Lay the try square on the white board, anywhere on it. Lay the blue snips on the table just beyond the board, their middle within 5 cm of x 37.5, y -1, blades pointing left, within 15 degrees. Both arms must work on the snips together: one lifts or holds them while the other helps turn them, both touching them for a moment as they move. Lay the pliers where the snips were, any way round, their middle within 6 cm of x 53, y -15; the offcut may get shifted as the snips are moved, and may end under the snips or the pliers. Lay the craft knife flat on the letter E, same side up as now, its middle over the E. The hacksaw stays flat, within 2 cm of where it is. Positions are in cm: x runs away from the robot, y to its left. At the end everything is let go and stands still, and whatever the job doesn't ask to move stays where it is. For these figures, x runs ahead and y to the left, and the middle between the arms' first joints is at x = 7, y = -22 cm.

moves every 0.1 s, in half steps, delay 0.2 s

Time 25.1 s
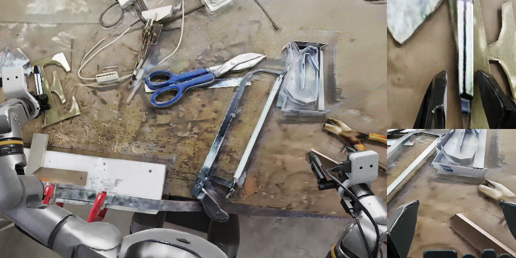C579 R572676267485561578599504516082e562666198 L396700303489587547597500523029e415649243

hold
hold
L504488499
L504476501498502500500
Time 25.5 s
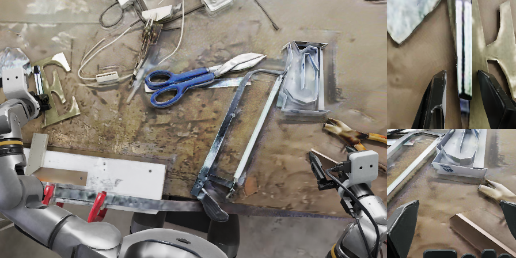C579 R572676267485561578599504516082e562666198 L396700303489587548597500522030e415649243

L515456503500510500510
L520444506501518504510
L535452502499530504514
L553462507498540502509
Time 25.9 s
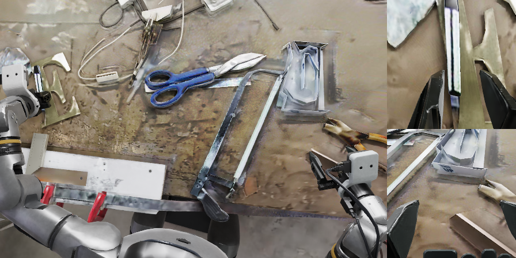C579 R572676267485561578599504516082e562666198 L399695304492587548598498519036e415647243

L557470506497544505513
L559472507497546505509
L559474505497546505512
L557474506497546507508
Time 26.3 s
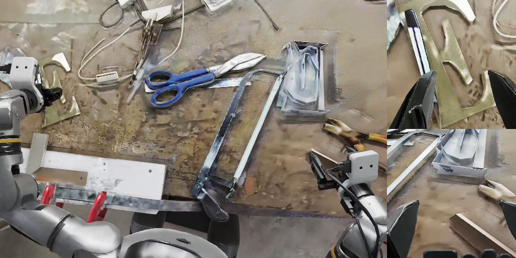C579 R572676267485561578599504516082e562666198 L409688305504587548600498495052e415643243

L557474506497546507512
L557474506499546506508
L559478505499546504512
L559476507499546504509
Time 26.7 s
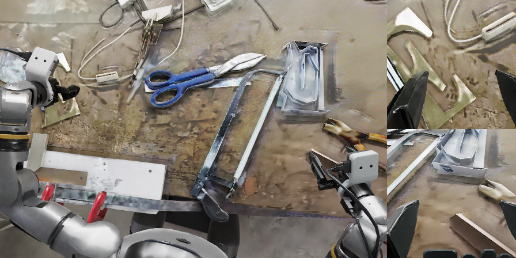C579 R572676267485561578599504516082e562666198 L420683307517588545595498468067e417641246

L562476511499546504510
L562478511499546504506
L568488511501538504500
L572496513502532502500
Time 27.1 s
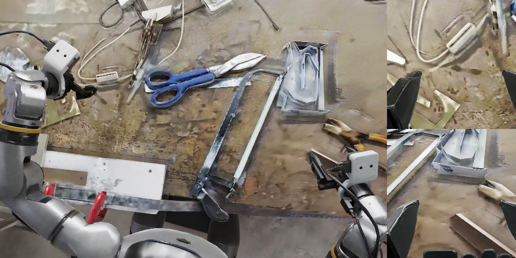C579 R572676267485561578599504516082e562666198 L432679308529588537582498443080e419640249

L556498510504522501500
L562500513506518499500
L569504515507514496500
L582506519507514494500
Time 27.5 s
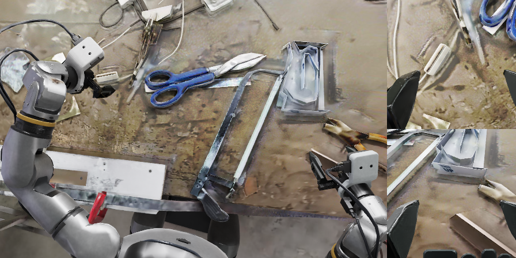C579 R572676267485561578599504516082e562666198 L443679309535588531570497429081e423641254

L582502519508514492500
L584504518507514494500
L584502518508514492500
L582502519508512492500
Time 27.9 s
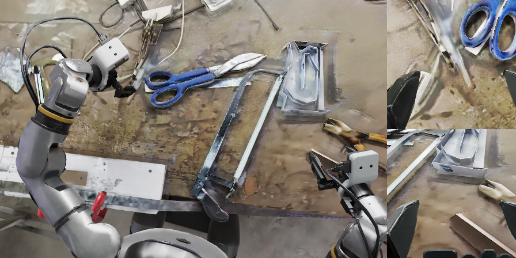C579 R572676267485561578599504516082e562666198 L457682311540587529563496423081e428643258

L582500521508512492500
L584500520508514492500
L583500523511514493500
L579502521511514495500
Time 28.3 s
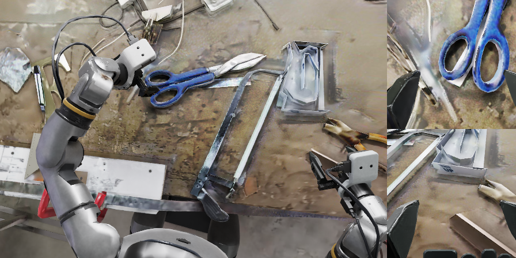C579 R572676267485561578599504516082e562666198 L471685313546585526557495418081e435646262

L579502521511514495500
L549496520510508498500
L543496519508506498500
L543494517508506498500
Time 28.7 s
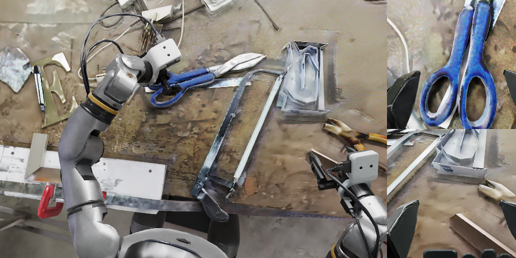C579 R572676267485561578599504516082e562666198 L485688315551583524550495413081e443648265

L551496515508510498500
L540494514508508498500
L532492513508506498500
L525490511508506498500
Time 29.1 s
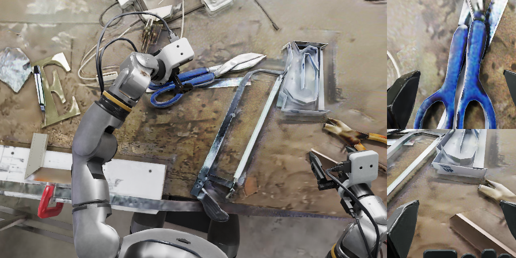C579 R572676267485561578599504516082e562666198 L492690317553581524547496412081e450649266

L523488509508506500500
L523488509508506500500
L525488509506506501500
L523490509506506499500
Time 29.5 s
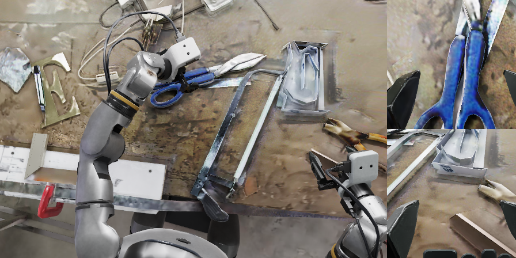C579 R572676267485561578599504516082e562666198 L495690318554581524545496411081e453649267

L523490509506506501500
L516488509506504501500
L511486506506504501500
L505486505506502501500
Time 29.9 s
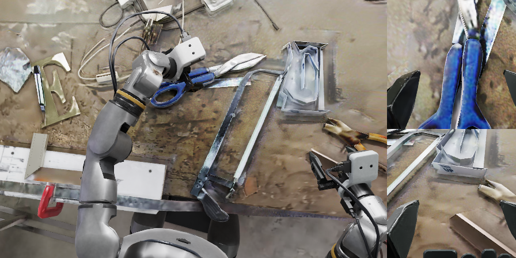C579 R572676267485561578599504516082e562666198 L499691318555580523544496410081e457649267

L507486505506504501500
L507488503506504501500
L507490503
L507490503
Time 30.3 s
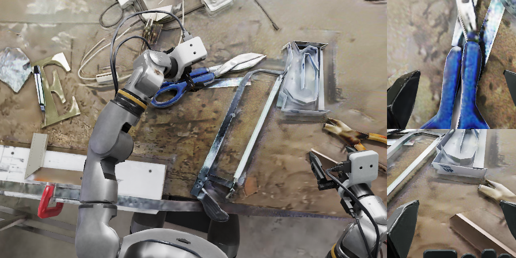C579 R572676267485561578599504516082e562666198 L499691318555580523543496410081e457648267

L505494503
L503494503
hold
hold
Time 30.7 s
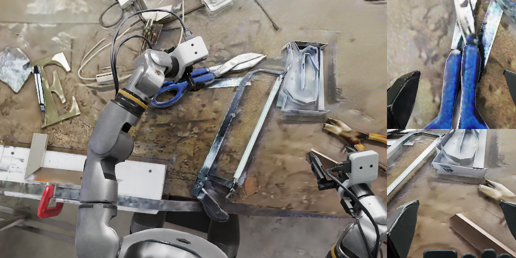C579 R572676267485561578599504516082e562666198 L500690318556579524542498409081e457648267

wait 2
L502510500502500498500
L502520502503498493500
L506538501504498489500
L507546503505498485500
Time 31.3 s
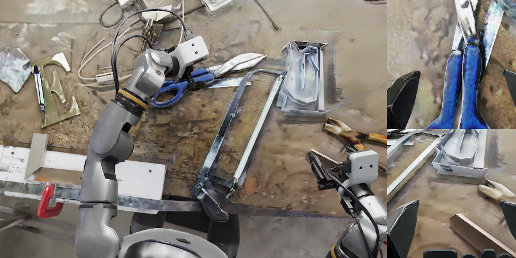C579 R572676267485561578599504516082e562666198 L500690319556579525542499409081e457649267

L509546502503500487500
L510538500504500489500
L504528501501498494500
L500522500
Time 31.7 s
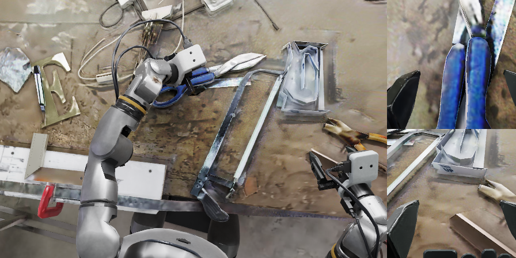C579 R572676267485561578599504516082e562666198 L500699319559576527542499409081e456654266

L500510502
L500506500
L500506498498500498478
L499506496498500498478
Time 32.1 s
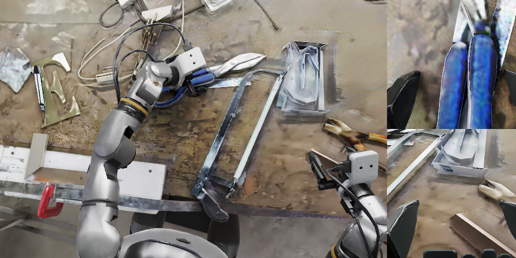C579 R572676267485561578599504516082e562666198 L501701319561574528542499409081e457656265

L497506497498498498487
L497506497498498500494
L497506497498498500494
L498506498498498498494
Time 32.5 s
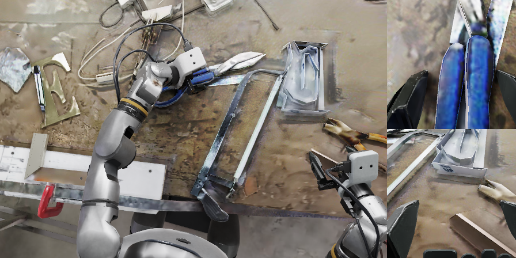C579 R572676267485561578599504516082e562666198 L501701319561574528541500409066e457656265

L494506493493498506490
L492506490490496512490
L485506479485494526490
L481504471483494534490
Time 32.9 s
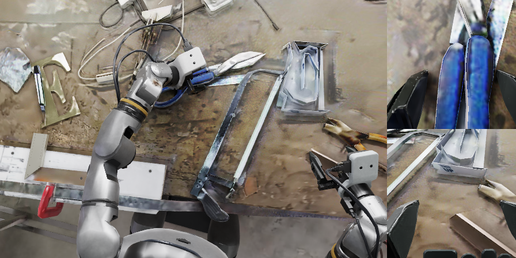C579 R572676267485561578599504516082e562666198 L501701319561575528543499409066e457656265

L478506466480494541490
L478508466481492543490
L481510471484494536490
L481510480486494528504
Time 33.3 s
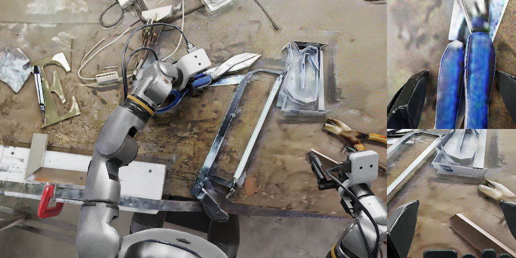C579 R572676267485561578599504516082e562666198 L499701315545587522547499412065e460652266

L483508489491496516500
L487508495496498509500
R492492510503500505500 L491506496497500507490
R486482520505500511500 L489506498497498507490
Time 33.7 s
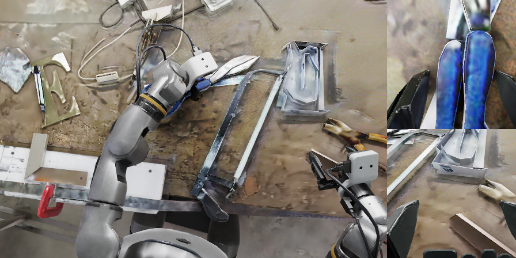C579 R572676267485561578599504516082e562666199 L498701312533593517548499412062e465649266

R471468537509500521500 L489500498
R463462545510502528500 L491494498
R464470541508502527500 L491492498
R464470541508500527500 L494480501502500500490
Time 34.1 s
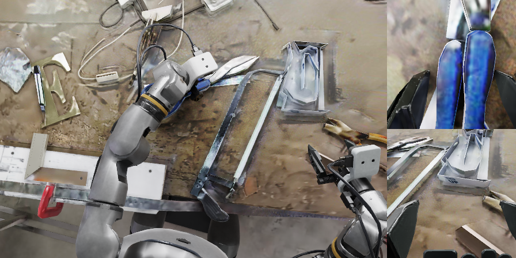C579 R570671272481556581598510516082e562666203 L497701312532593516549499413062e465649266

R461466546508500527500 L501466504507500494490
R457464548510500528500 L507458505508502490490
R457464548508500529500 L522446505513504483490
R458460550511500530500 L526442507515504476490
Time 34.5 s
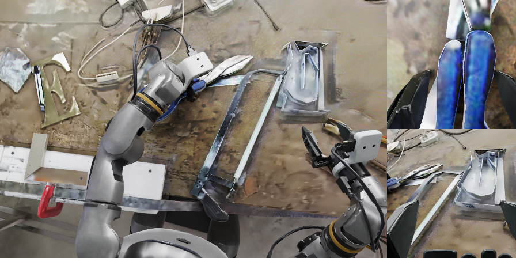C579 R563664280474546585596524517082e560666214 L494700311531594515551498414062e462649266

R461460548510500528500 L525442509517504474490
R457466548510500528491 L530438508520504469490
R450468552511500530491 L534432507523504464490
R447472547512496528495 L530436508522502469490
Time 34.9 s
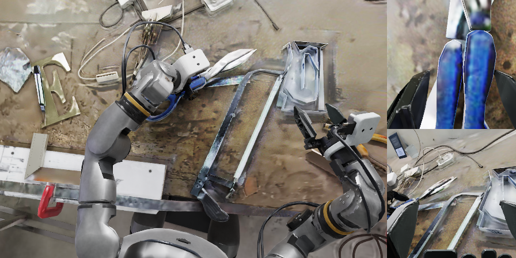C579 R557657289468534588590539518080e555666224 L495695311539590520551497414062e455649267

R442484544512496528490 L535428509525502466490
R436494545517498529491 L539424510526502461490
R443496537513498524494 L533432509523502466490
R447496536517502521489 L539428510525504464490
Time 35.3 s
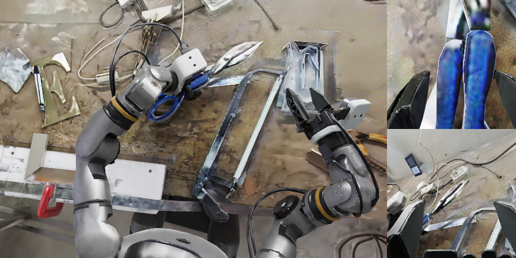C579 R548654297463521590581554520067e548667231 L498689311552581528551497414062e449653266

R445500537517502523490 L543428511525502464490
R438500536517498521494 L541430509525502464490
R452498531514498517495 L537432510524502468490
R453498529511498514495 L535436509522502470490
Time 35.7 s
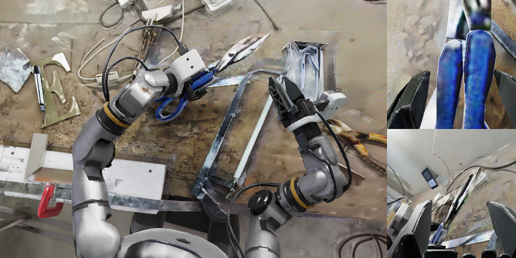C579 R539656303462507592571566524055e536672234 L502684311563570534551496414062e445657264

R450502525509496512500 L533442509519502473490e507516496
R455498520510496508500e480510494 L530444508517502476490
R461496517510496506500e486508493 L523448511518500480490
R459490511510492506500 L515450511517498484490
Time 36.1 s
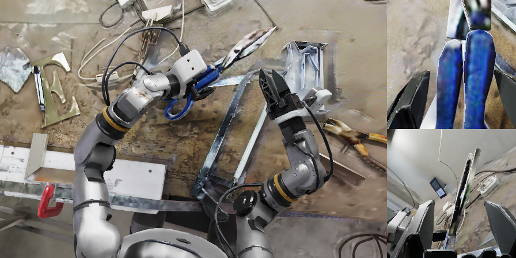C579 R535657308464498593564572526050e530675233 L506681311570560538550496414062e445660263

R461486511509492504500 L516454509515500484490
R461490511507492505500 L516454509515500486490
R459490511507492505500 L516456509515502484490
R459492511507492505500 L518454506515502484490
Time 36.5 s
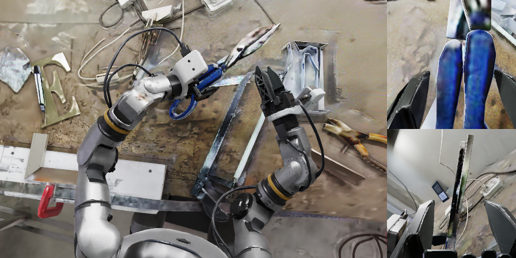C579 R533658310465494594562574527050e528676232 L507679311573556540550496414062e446662262

R465492508507492503500 L516456507513500485490
R470492505504492501500 L514458507512500489490
R474490502504494499500 L510462508512500489490
R473488500503492497500 L510464508510502492490
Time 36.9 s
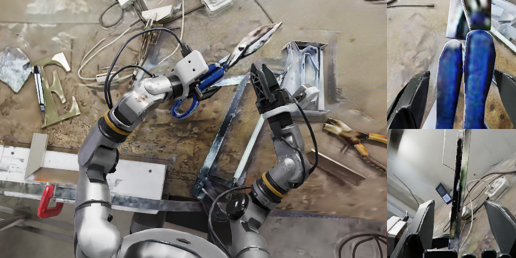C579 R531658311465491593559576529050e526676232 L509677311575553541550496414062e446663262

R473488500503494497500 L510462508510502490490
R476488501503494497500 L508462508510502492490
R480488500503494497500 L506468507508500492490
R488490501 L505478503507500494490
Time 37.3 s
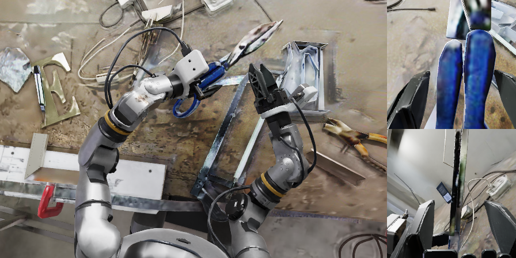C579 R529658311464491593558576530050e526676232 L509676311575551542550497414062e446663262

R492492500 L502488502
R496494499 L502496500
R498496500
hold
